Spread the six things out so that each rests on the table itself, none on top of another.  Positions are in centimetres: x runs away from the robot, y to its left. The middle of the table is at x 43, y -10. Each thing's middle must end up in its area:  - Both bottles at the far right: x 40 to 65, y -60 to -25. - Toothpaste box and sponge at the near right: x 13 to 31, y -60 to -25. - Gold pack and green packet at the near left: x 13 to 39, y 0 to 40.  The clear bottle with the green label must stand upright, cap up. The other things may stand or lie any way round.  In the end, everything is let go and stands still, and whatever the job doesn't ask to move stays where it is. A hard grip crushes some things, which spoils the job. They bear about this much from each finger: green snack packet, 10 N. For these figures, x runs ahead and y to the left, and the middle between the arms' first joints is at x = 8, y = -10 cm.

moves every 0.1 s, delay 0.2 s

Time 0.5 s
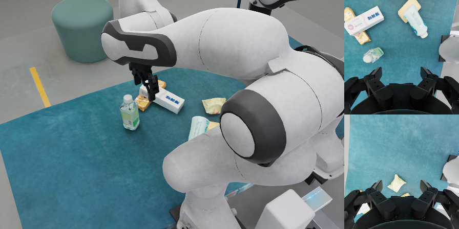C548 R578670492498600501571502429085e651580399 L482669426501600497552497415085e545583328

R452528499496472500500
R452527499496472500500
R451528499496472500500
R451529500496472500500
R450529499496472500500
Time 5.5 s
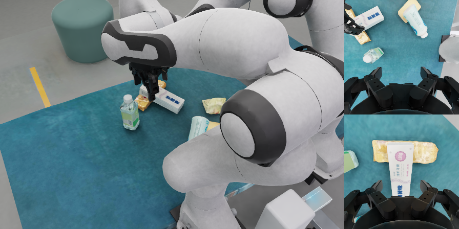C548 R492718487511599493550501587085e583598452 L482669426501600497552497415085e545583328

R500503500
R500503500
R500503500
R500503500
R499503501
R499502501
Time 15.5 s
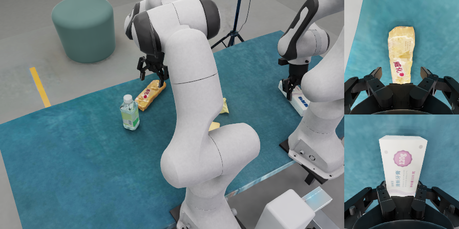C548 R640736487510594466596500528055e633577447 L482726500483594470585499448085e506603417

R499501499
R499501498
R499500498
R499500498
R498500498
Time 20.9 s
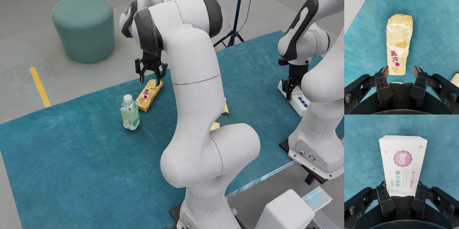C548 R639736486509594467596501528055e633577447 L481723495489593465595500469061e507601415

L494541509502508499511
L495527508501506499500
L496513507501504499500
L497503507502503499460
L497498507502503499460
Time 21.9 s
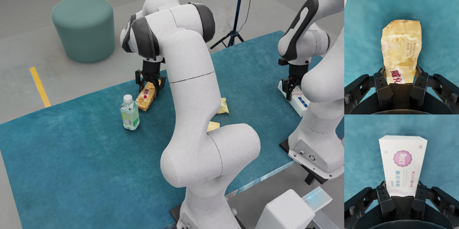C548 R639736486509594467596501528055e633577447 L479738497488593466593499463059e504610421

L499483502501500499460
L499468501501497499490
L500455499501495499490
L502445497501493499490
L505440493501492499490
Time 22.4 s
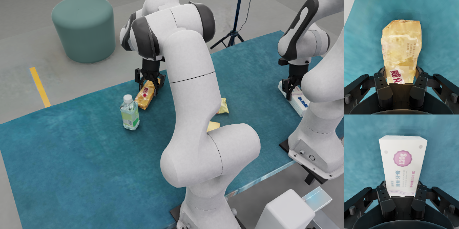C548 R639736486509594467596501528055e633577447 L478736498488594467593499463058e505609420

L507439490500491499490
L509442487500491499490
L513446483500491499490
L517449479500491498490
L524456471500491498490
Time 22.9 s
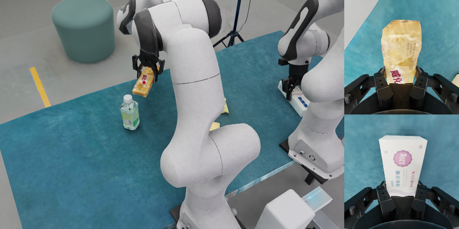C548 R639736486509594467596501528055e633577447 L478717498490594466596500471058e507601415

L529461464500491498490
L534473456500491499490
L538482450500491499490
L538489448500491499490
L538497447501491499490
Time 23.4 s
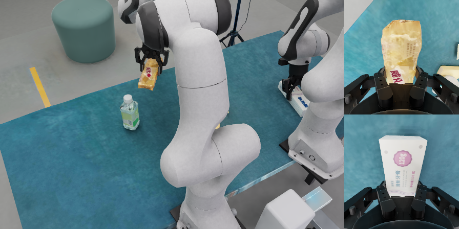C548 R639736486509594467596501528055e633577447 L485704491494594465598499481058e511593406

L537503449502491500490
L535507451503491500490
R498489500501501500531 L533511449503491500490
R496479500501502500531 L530512448503491500490
R494469500502503501531 L528512448503491500490
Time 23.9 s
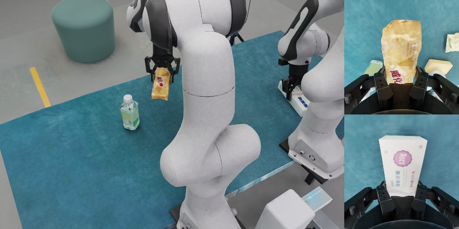C548 R639736486509594467596501528055e633577446 L496704476498593463600499491058e516585397

R486460501503504501500 L523513447503491500490
R480454501504505501494 L520513446504491500490
R475452499505505501486 L517513446504491500490
R466456497505505501483 L511513445504490500490
R459462495505505501492 L505513444504490501490
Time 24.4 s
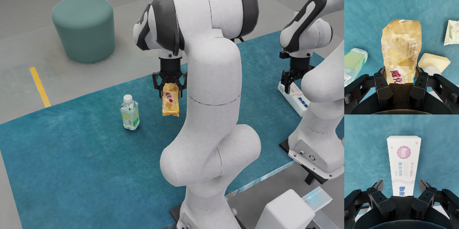C548 R637726487508594467597501526077e637575435 L504711461502593462600499500058e519581388

R454467493504505501500 L500513444504490501490
R449474492504506501500 L494513444503490500490
R447478492503506501500 L490513445503490500490
R447481492503506501500 L488513447504490500490
R447484493503506501500 L485513449504490500490
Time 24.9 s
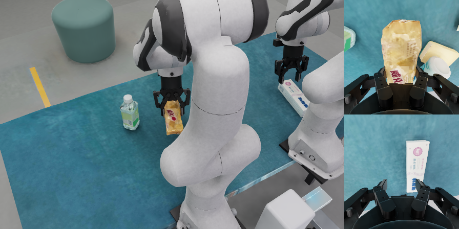C548 R625713488506595471598500522064e641574418 L504717443505593463599499510058e521578380

R446486494503506501500 L483513449504490500490
R446488495503506501500 L481513451504491500490
R445489496502506501500 L479513451504492500490
R445490497502506501500 L478514452503493501490
R445491497502506501500 L478515452503494501490
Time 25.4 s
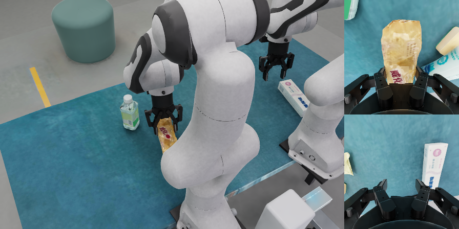C548 R607708486504597475598500518064e642575414 L497723427510593464597499523058e520577374

R445493497502506500500 L479516454503494501490
R444494497501506500500 L480518456503494501490
R444496497501506500500 L481519458503495501490
R443497497501507500500 L486520466503496500490
R443498497501507500500 L490521473502497500490
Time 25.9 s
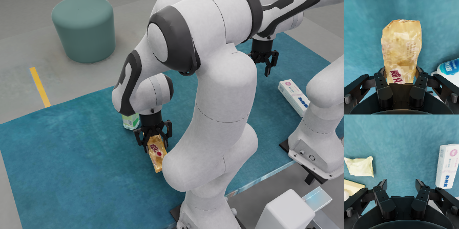C548 R589703485503598478599500513064e640574415 L489729413513593466594499533058e518576372

R442498497502507501500 L494522479502498500490
R441498497502506501500 L497519486
R441499496502506501500 L500517490
R441499495502506501500 L501514492
R440500494502507501500 L501510494
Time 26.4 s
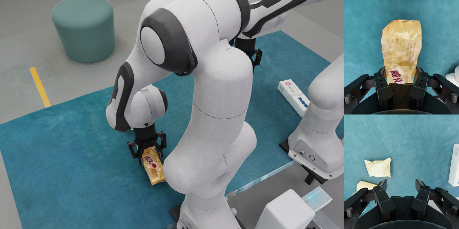C548 R572700484502598480600500508064e636574419 L485735406514594468593499538058e514577374

R439500493502507501500 L500507494
R439500493502507502500 L500504494
R439500491502507502500 L500503495
R439500490502507502500 L500503495
R440500489501506502500 L500503495
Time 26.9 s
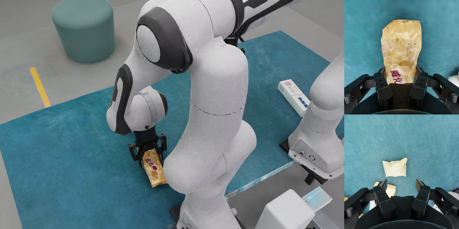C548 R554697482502599484600499504064e630574423 L485737405514594468593499538058e512578376

R439500488501506502500 L499497495502503500527
R439500488501506501500 L498492495502505500527
R439500488502506501500 L498488495503507501527
R440500487502506501500 L491476496505512501519
R440500486502506501500 L485466495506517501511
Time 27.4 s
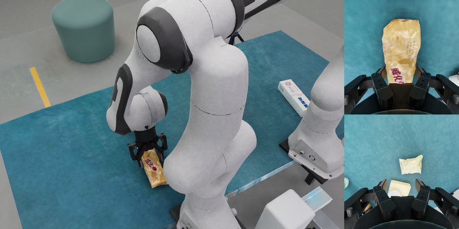C548 R536694478500599487600500498064e623574427 L485737405513594468593499536070e513578375

R448501488502505501500 L485464493506517501500
R448501487502505500500 L478463492507518501500
R448501486502505500500 L475464491507519501500
R452501486501505500500 L477470489507518501500
R450501483501505500500 L474472489507519501500
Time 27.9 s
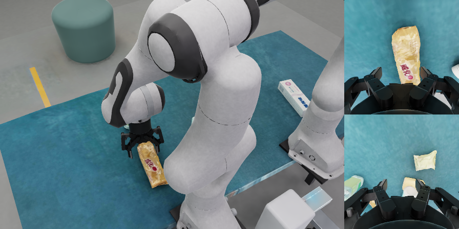C548 R520692474499600490600500494064e616576432 L478728408507596472598499518085e518576367

R449500482501505500500 L472473489507520500500
R454500483501505500500 L475477489505518500500
R452500481500505499500 L473476486505519499500
R450499480500505499500 L471475484506520499500
R454500481500505499500 L475477484505519499500
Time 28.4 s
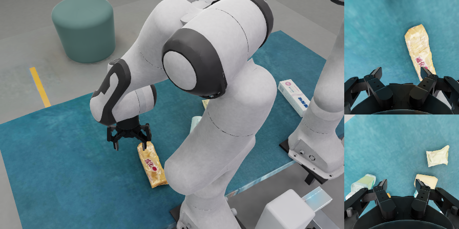C548 R505690470498600494599501489064e608578435 L466719407500598479600499497085e523575357

R451500480500505499500 L475475478506519499500
R449500479500505499500 L477474474506520499500
R446501478500505499500 L479473469506522499500
R443501476500505499500 L481472464507522498500
R442504476500505499500 L485473461507523498500
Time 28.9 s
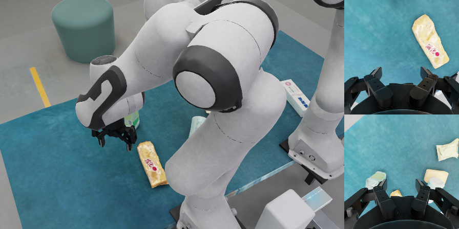C548 R491687465498600497599501485064e600582438 L455711403498599486597498474085e526575350

R444506477500505499500 L489476462507522498500
R455507481500504499500 L495482470505517499500
R460509483500504499500 L498489474504515499500
R465510485499504499500 L499495478504514498500
R468510486499504499500 L500499480503513498500
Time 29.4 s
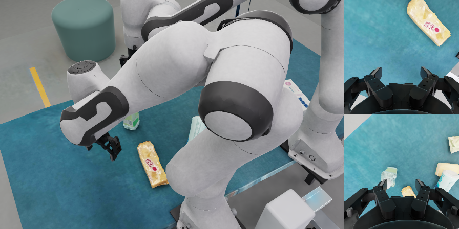C548 R474687459499600500598501481064e589589441 L447702390498600494587499451085e531577339

R471510487499503499500 L500500481503511498500
R475509488 L501499485502509499500
R479510489 L502502489502508499500
R482511490500503500500 L503504491502508500500e503503490
R485513491 L504506493502507499500e501503491
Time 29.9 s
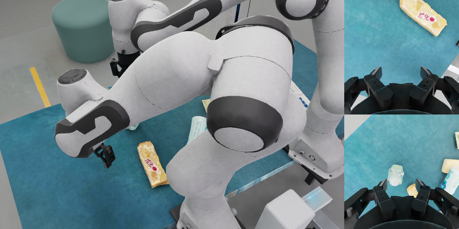C548 R468689457500600500598500479064e583593442 L445702385500600497582498443085e532578336

R486513491 L504508495502507499500
R486514490 L505509499502507500500
R486512491 L504509501502507500500
R487509491 L504508502502506500500
R488507492 L504507503502504501500
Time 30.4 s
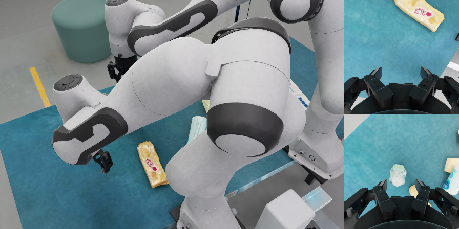C548 R466691456501600501598500478064e580595442 L444704382501600498579497438085e531578335

R489505492 L504506503501503501500
R490505492 L504506503501503501500
R491505493 L505505503501503501500
R493504495 L505505503501503501500
R495503498 L504505503501503501500
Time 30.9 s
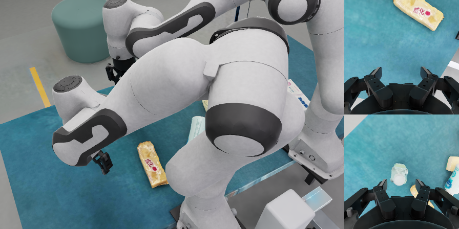C548 R464693455500600500597500477064e579597442 L444704382502600498578497437085e531578335

R496502499 L504505503502503501500
R497501499 L504505503502503501500
R497501498 L504505503502503501500
R497502498 L505505503501503501500
R498502498 L505505503501503501500
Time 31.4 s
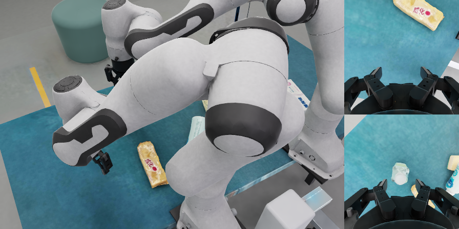C548 R463693455500600500597500477064e578597442 L444704382502600498577497437085e531578335

R498502498 L505505502
R498501499 L504504502
R498501499 L504504502
R498501499 L504503502
R498501499 L503502501
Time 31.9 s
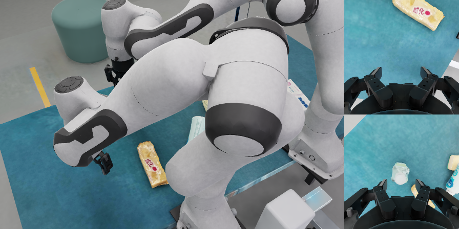C548 R463693455500600500597500477064e578598442 L445705383501600498576498436085e531578335

R498501498 L502502501
R498501498 L502502501
R498501499 L502502501
R498501499 L502502501
R498501499 L502502501
R498501499 L502501501
L502501500
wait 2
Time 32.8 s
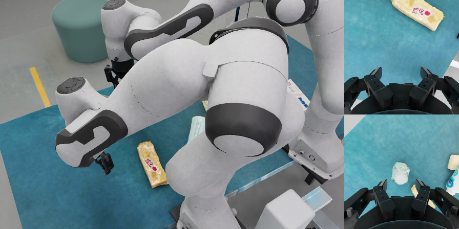C548 R463693455500600500597500477064e578598442 L445706383501600499576498435085e531578335

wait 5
R500505500
R500509500
R500519500
R500528500
R501531500
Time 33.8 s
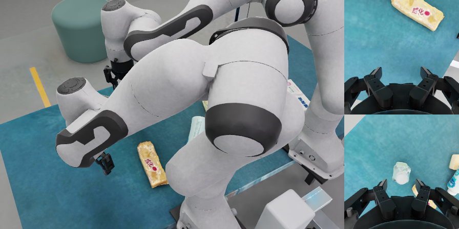C548 R462695454500600500597500477064e577598442 L445706383501600499576498435085e531578335

R502531499500501500500
R503521499
R504511500
R505503500501500500460
R505498500501500500460
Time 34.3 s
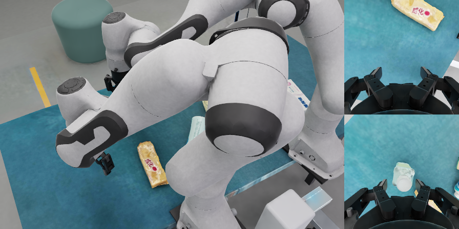C548 R461705454500600499597500476064e574602443 L445706383501600499576498435085e531578335

R505498500501500500460
R505498500501500500460
R505498500501500500460
R505498500501500500466
R509492503501500500469
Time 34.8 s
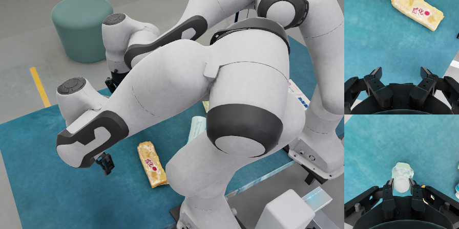C548 R461705454499600499597501476033e574602444 L445706383501600499576499435085e531578334

R512485506501500500470
R523481516500500500470
R531477525
R538475530
R542477532
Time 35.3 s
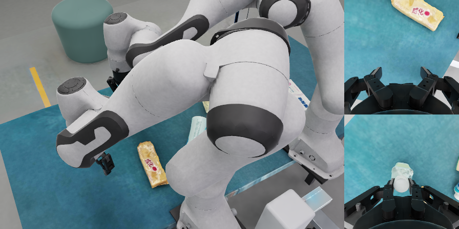C548 R463704456500600500597500475031e576600444 L445706383501600499576499435085e531578334

R545480531
R545482528
R545485527498498501490
R544487526498498501490
R544488526498497501490
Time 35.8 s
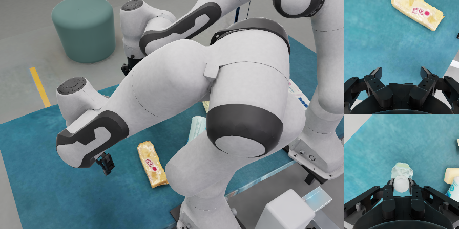C548 R476700469500600501596500474031e584593445 L445706383501600499576499435085e531578334

R536488519498497501490
R535488520498497501490
R536489521498498502490
R538489524498498502490
R533489520498498502490
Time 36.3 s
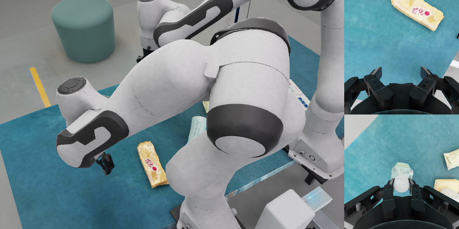C548 R489700480501600501597499474031e592588446 L445706383501600499576499435085e531578334

R534489521498498502490
R535489521498498502490
R538489524498498502490
R532490519499498502490
R532489521499497502490
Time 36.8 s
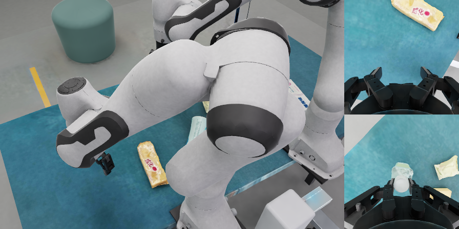C548 R501700490501600501596499474031e598585446 L445706383501600499576499435085e531578334

R533490521499497502490
R536490524498497502490
R530490519498498502490
R532490521498498502490
R532490522499498502490
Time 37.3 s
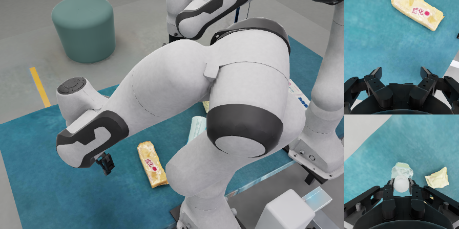C548 R513699500501600501597499474031e604582446 L445706383501600499576499435085e531578334

R535490524499498502490
R529490519499498502490
R530490520498498503490
R531491521498497503490
R534491525498497503490
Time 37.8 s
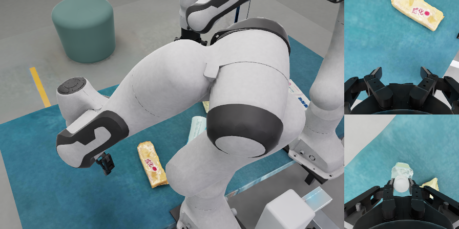C548 R525699510502600501596499474031e608581446 L445706383501600499576499435085e531578334

R528491520499498502490
R529493521499498502490
R529494522499498503490
R531495523499497503490
R535498526499498503490
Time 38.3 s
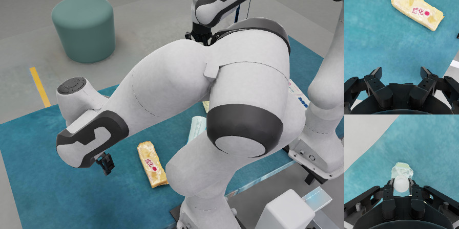C548 R536699519502600501596498474031e611580447 L445706383501600499576499435085e531578334

R536501527499498503490
R528500521499498503490
R518503513499498502490
R508505506499497502490
R500507501499497502490
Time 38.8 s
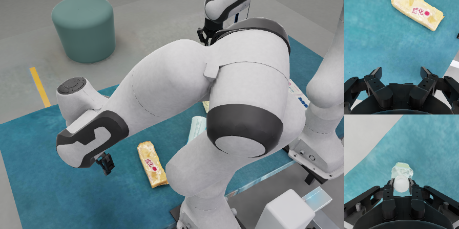C548 R549701530501600501596499474031e614580449 L445706383501600499576499435085e531578334

R497508500499497502490
R497505500499497502490
R497502501499498502490
R497499501499498502490
R497497501499498502490
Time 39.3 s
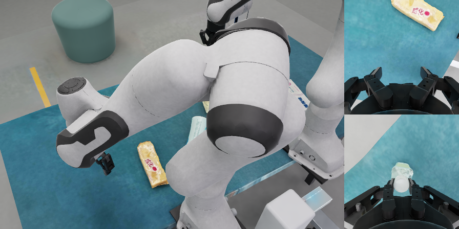C548 R551705530501600501597499474031e613580450 L445706383501600499576499435085e531578334

R497497501499498502490
R497497501499498502490
R497497501499498502490
R497497501499498502490
R497497501499498502534
R498497501499499502534
R497490497499499501534
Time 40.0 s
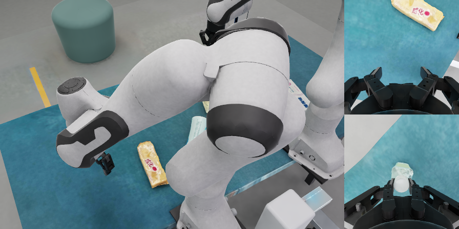C548 R551705530501600501597500475031e613580450 L445706383501600499576499435085e531578334

R497483493499500501526
R495482477499500500517
R493483462498500500509
R494486450497500499500
R495492441497501498521
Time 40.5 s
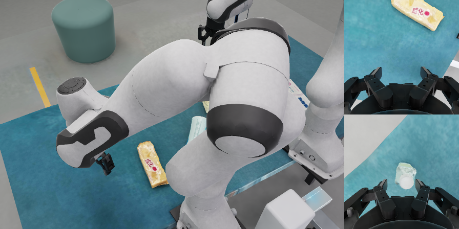C548 R549701530498600502597503476064e614580448 L445706383501600499576499435085e531578334

R497497438497502498521
R498501439497503497518
R499504440498503498510
R499506442498503498500
R498507444499503498500
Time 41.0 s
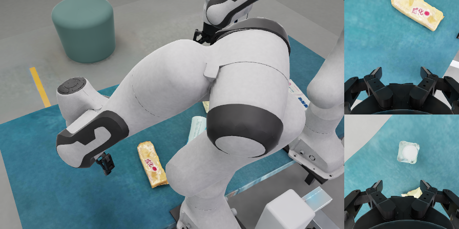C548 R544699513497600500597502477084e617577440 L445706383501600499576499435085e531578334

R497508445499503499500
R496509445
R496510446
R496510447
R496510447500503500500
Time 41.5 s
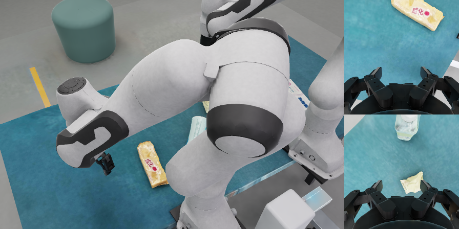C548 R540701495499600498597501477085e619575433 L445706383501600499576499435085e531578334

R496510447500503500500
R499508457500503499500
R499508458500503499500
R498508457500503499500
R497510452500503500500
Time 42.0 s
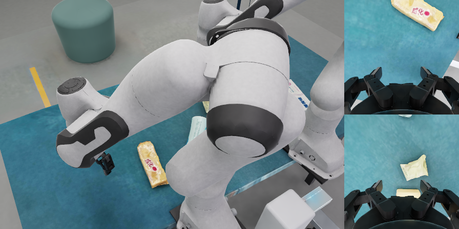C548 R536704478499600497597501477085e620575429 L445706383501600499576499435085e531578334

R498509459
R499509457
R498509456501503499500
R497509452500503499500
R498508459500503499500
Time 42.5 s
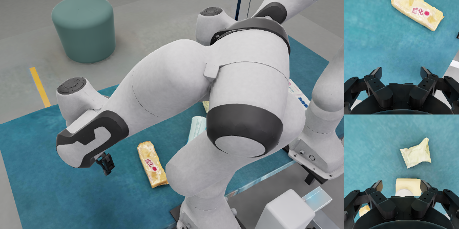C548 R533707463498600497597501477085e620575426 L445706383501600499576499435085e531578334

R498509458
R498510458500503500500
R497511455500503500500
R496512453
R497512456
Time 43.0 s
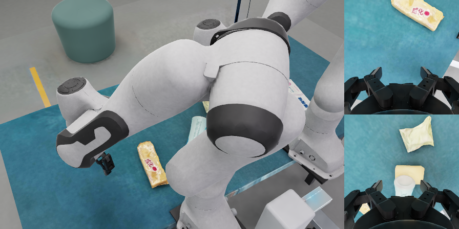C548 R530709449498600497597501476085e620575423 L445706383501600499576499435085e531578334

R497512462499503499500
R498512469499503499500
R499512475499503499500
R500511481499503499500
R500510483499503498500
